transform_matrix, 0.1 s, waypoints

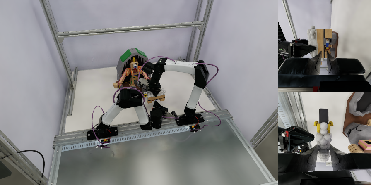R 164 -80 156, 0 26 -96, 100 6 1, 38. L 109 -83 110, 91 -42 0, -1 -1 -100, 16. Camera -687 178 999, 72 -13 -69, -18 -98 0
right matrix: -0.058 0.998 -0.001 0.164 0.963 0.056 0.263 -0.080 0.262 0.015 -0.965 0.156; gripper: 0.038
left matrix: -0.416 -0.008 0.910 0.109 -0.909 -0.011 -0.416 -0.083 0.013 -1.000 -0.003 0.110; gripper: 0.016

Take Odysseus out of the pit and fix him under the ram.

right matrix: -0.041 0.999 -0.001 0.167 0.959 0.039 0.281 -0.084 0.281 0.010 -0.960 0.163; gripper: 0.000
left matrix: -0.415 -0.007 0.910 0.109 -0.910 0.014 -0.415 -0.082 -0.009 -1.000 -0.012 0.104; gripper: 0.015
